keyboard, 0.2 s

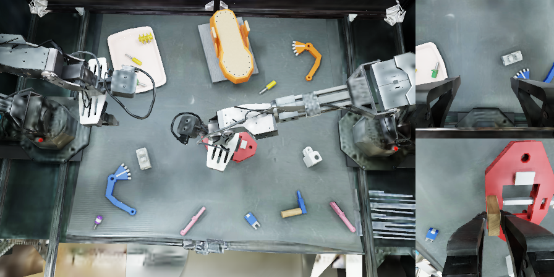R 56 842 210, 3 100 -1, 30 0 95, 14. L -212 738 292, 32 95 -1, -3 0 -100, 69. Camera 937, 1 96 28, 100 -1 0

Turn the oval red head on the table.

R> d4 w6 e8 x14
